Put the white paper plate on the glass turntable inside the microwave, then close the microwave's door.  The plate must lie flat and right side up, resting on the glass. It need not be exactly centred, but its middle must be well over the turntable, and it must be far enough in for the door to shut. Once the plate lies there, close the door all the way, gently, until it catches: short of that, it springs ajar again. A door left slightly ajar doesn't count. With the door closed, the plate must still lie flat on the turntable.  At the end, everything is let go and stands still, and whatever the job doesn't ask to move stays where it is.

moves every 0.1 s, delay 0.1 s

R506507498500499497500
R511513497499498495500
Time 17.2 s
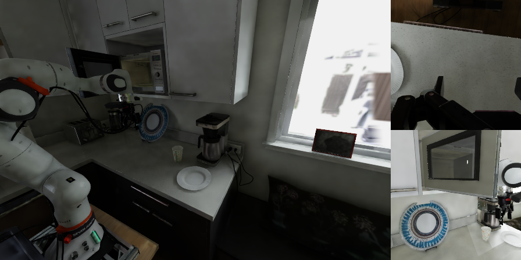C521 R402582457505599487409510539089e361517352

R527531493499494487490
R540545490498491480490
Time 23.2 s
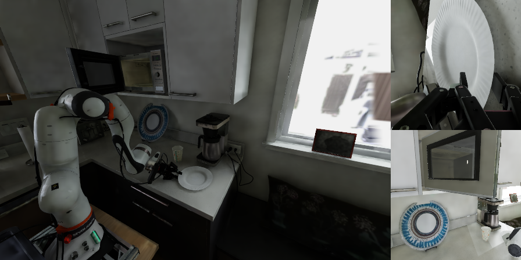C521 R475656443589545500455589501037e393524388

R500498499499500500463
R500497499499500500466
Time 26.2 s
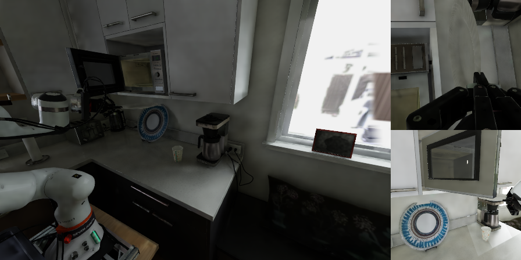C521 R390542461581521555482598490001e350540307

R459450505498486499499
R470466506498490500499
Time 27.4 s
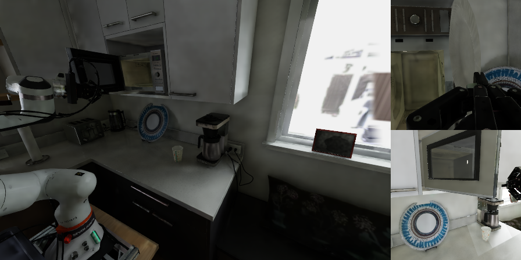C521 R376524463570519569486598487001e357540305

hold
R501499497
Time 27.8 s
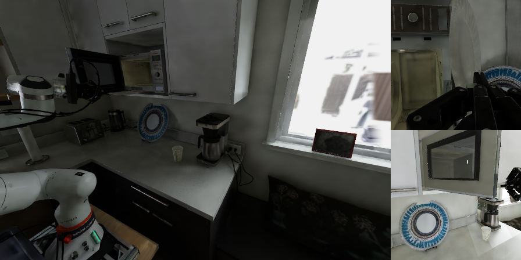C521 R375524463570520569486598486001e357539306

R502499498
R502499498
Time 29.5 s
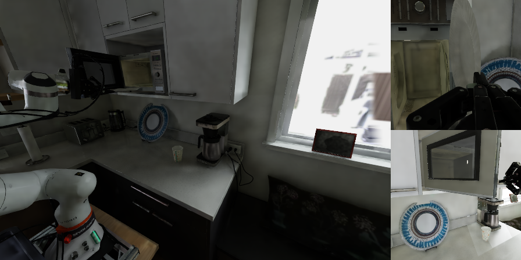C521 R376517467561520577488598485001e360539306

R499457570498465500499
R503462582498467500499
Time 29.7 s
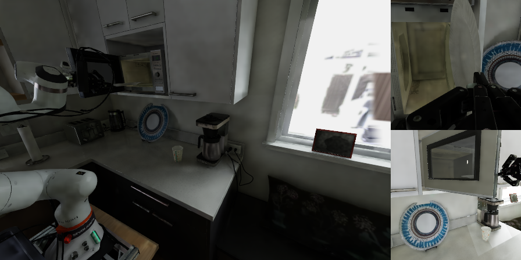C521 R377510473547520586490598483001e367536308

R510476593497475500499
R516486600496482500499
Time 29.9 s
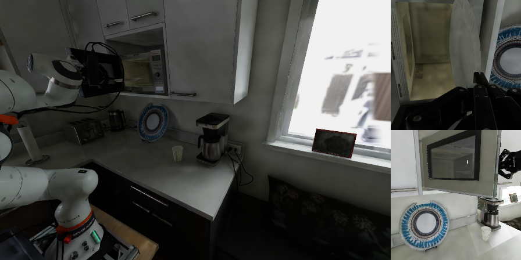C521 R379504482533520592492598481001e375531315

R520495602496489500499
R523499602497493500499
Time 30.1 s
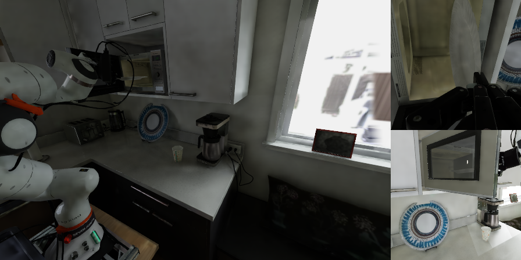C521 R383503494526523594493597478001e380525325

R525501601498495500499
R527501600498497499499
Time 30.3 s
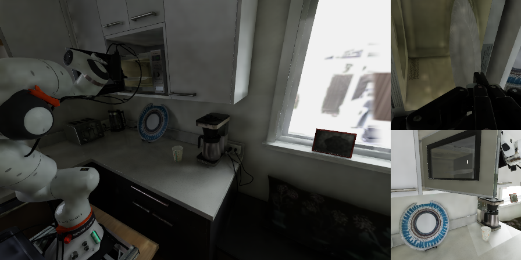C521 R388504506524526594493597475001e381521337

R526501596498497499499
R525500593498498499499
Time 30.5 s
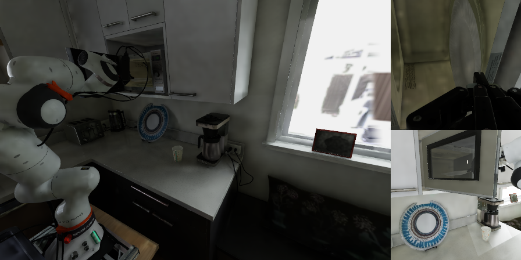C521 R394505519522528593492596473001e381518349

R520500582498498499499
R516500571497498498499
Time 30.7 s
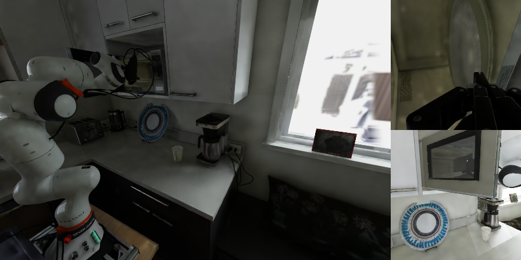C521 R399507530521531593490595470001e381517360

R508502554498499497499
R504505541498499496499
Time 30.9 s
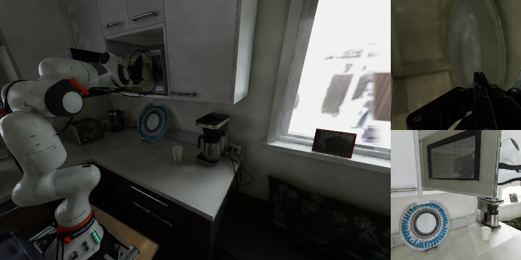C521 R402508539520534592490594468001e379517370

R500507526499500497499
R498509517
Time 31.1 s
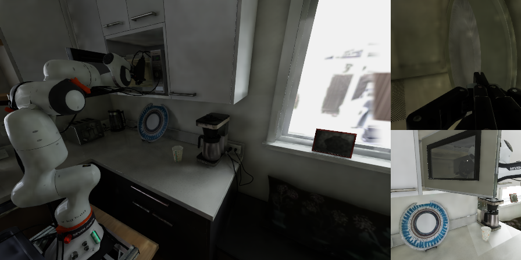C521 R403509544520534592491594467001e376518375

R497507510
R496507508
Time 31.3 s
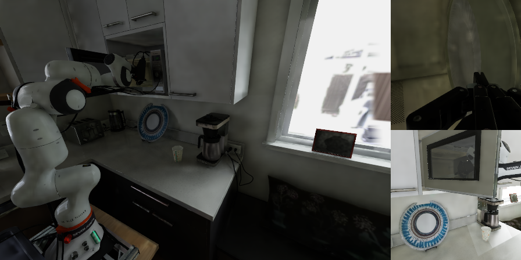C521 R404509545520534592491594467001e375518377

R496507507
R496507507
R496507507
R496507507
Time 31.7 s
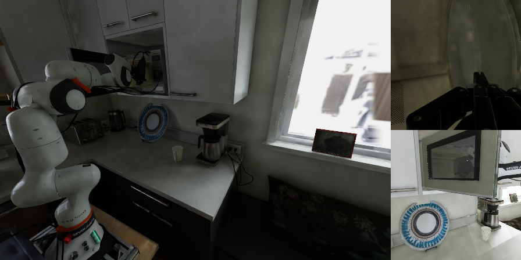C521 R404509546520534592491594467001e375518377

R496506506
R497506505
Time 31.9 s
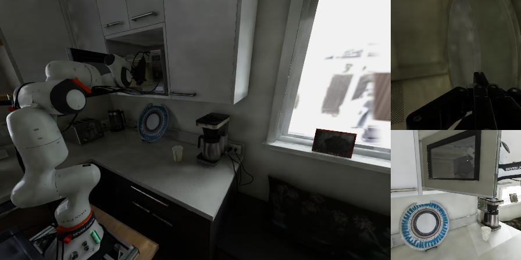C521 R403510546520534592491594467001e375518378

R498505503
R499504502
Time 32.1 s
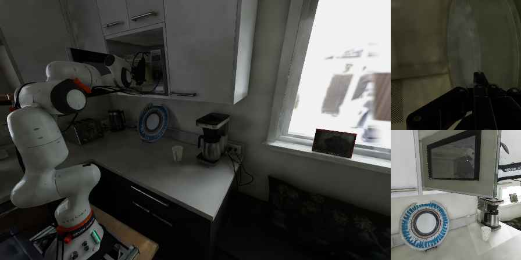C521 R403510547520533592492594468001e375518378

R500504500
R500503500
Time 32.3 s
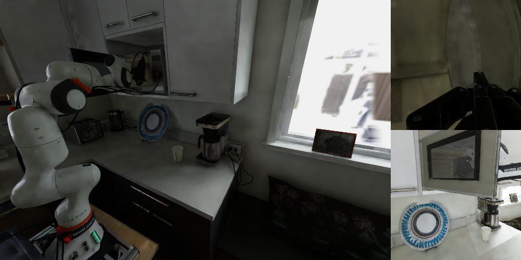C521 R403510547521533592492594468001e375518379

R500503499
R500503499
R500503499
R501502499
R501502499
R501502499
R501502499
R501502499
R501502499
R501501499
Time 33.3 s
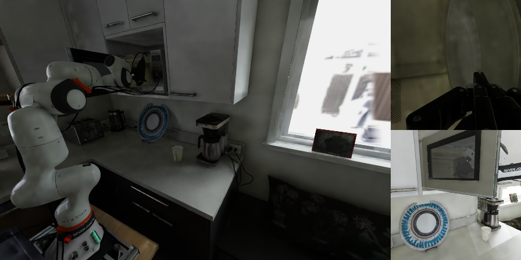C521 R403511548521534592493594467001e375518379

R500501499
hold
hold
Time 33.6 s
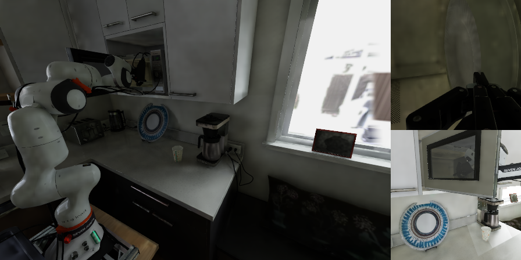C521 R403511548521534592492594467001e375518379

hold
R500500499500500500519
R500500499500500500519
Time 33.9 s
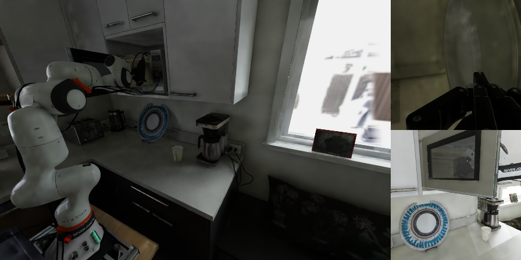C521 R403511548521534592492594466002e375518379

R500498499500500500518
R499490499503500499508
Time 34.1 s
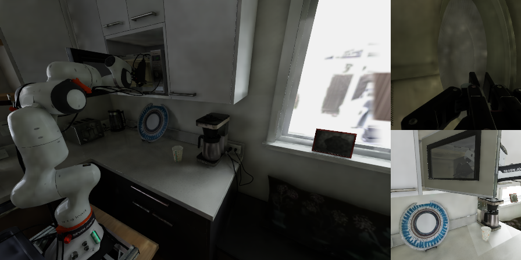C521 R403514547521537591492593464017e375518379

R499487499503500499500
R499487499503500499500
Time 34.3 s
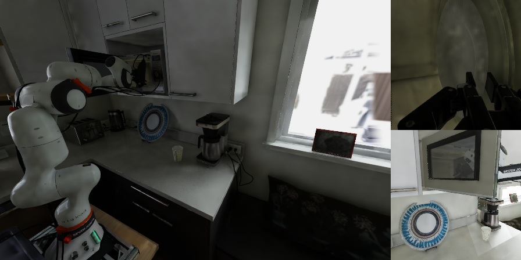C521 R403514547521537591492593464021e375518379

R500488499503500499500
R500491500
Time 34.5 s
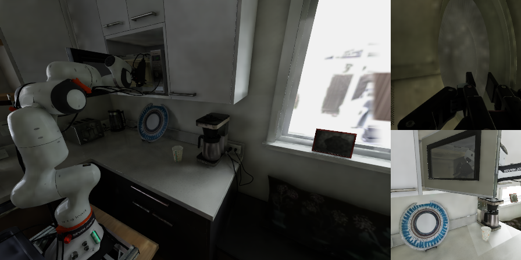C521 R403513547521536591492593465021e375518379

R500495501
R501498501
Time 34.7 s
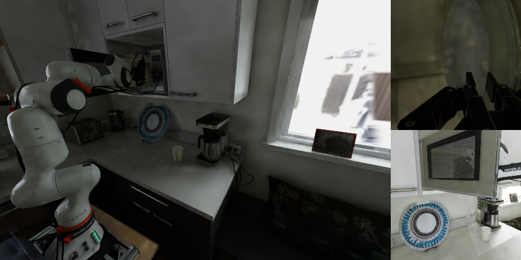C521 R403511547521535591493594466021e375518379

hold
R499500493500500500506
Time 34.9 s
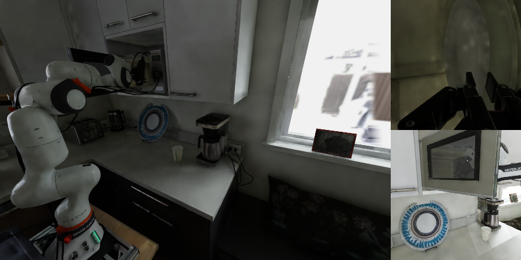C521 R403511547521534592493594466021e375518378

R497500486500500501506
R493499473500500501505
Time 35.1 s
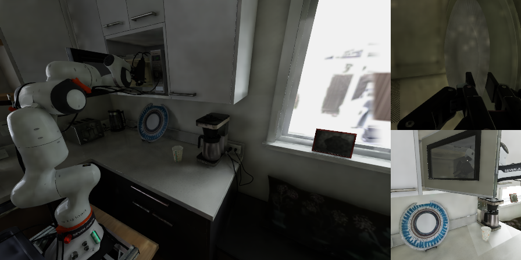C521 R403510547521534592493594467024e375518378

R491500462
R487498442500499502500
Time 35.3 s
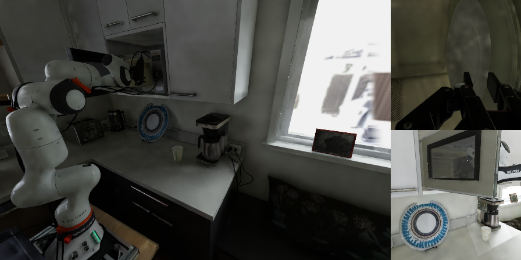C521 R402509544523533592494594468027e376518376

R483496426501499502500
R480496413501499502500
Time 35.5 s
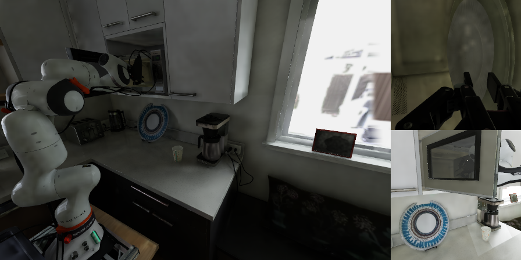C521 R401507538523531592494595469027e378517369

R477496405501499501500
R474499403500500501500
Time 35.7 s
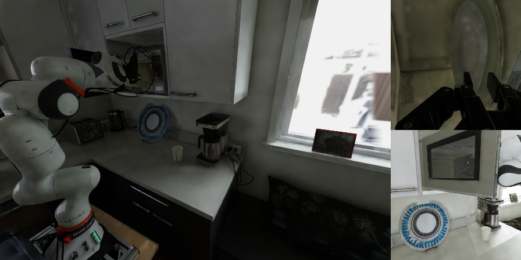C521 R398504528523529593494596472027e381517359

R471502404500502501500
R467506407500504500493
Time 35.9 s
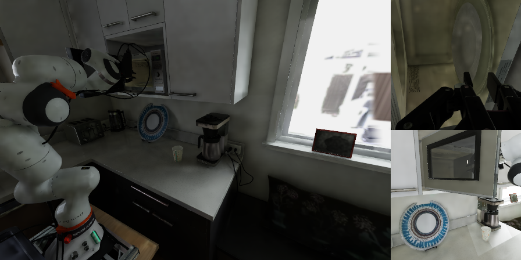C521 R394500515523527594494596474027e382519346

R465508410501505500493
R462511414501507500489
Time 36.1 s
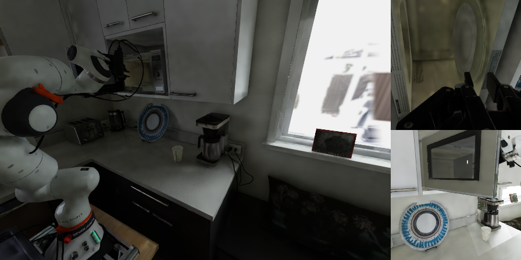C521 R389498502525525594494597476022e381522334

R460512417502509500494
R458513420502511500488
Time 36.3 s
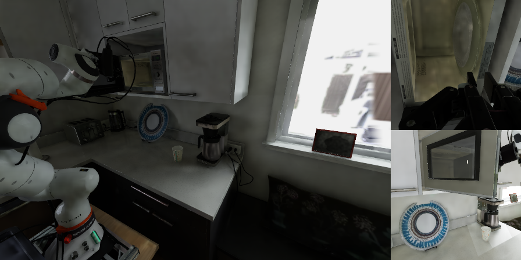C521 R382497491527523594494597478016e378526324

R457513422503512499493
R454513428502513499490
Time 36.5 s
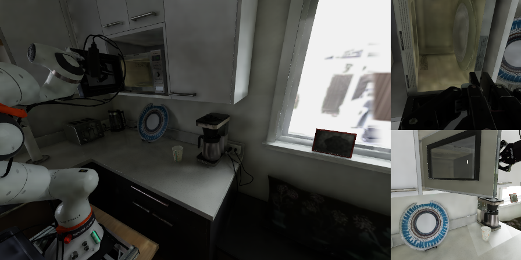C521 R374497480531521593494598480009e375531315

R452512433502515499495
R446511444501517500494
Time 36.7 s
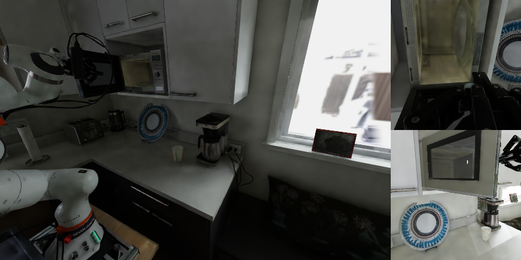C521 R365497469537518591494598483004e371536308

R440511455500519502500
R440510469499519503500
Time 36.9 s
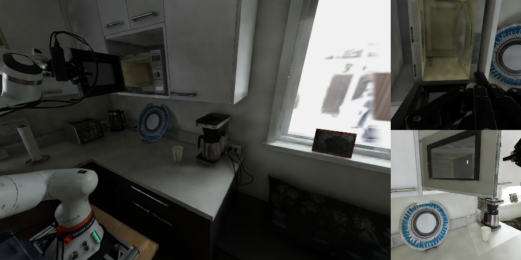C521 R356498460544515588495599486001e366540303

R442506480498518503500
R457503490498514503500
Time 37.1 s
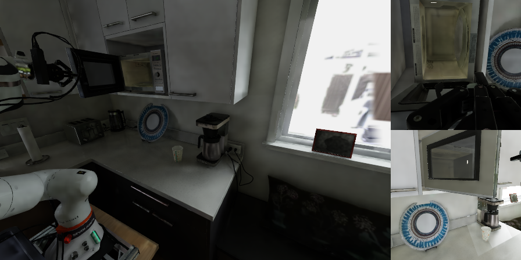C521 R345500454553513584494599488000e360542302

R470501497497511504500
R486501501496506505500
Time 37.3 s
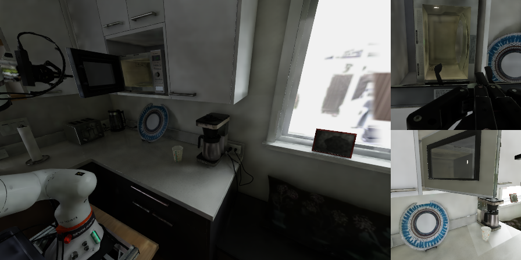C521 R338500452559512580494599490000e353542304

R496501503496503505500
R501502502495501505500
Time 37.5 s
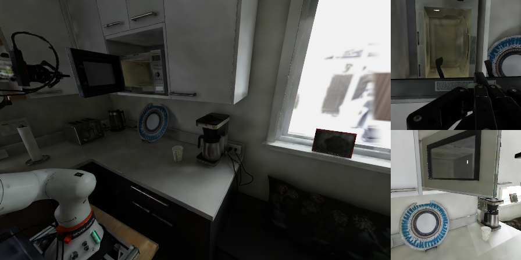C521 R335499452561511578494599490000e350541305

R502504501496501505500
R502505500496501505500
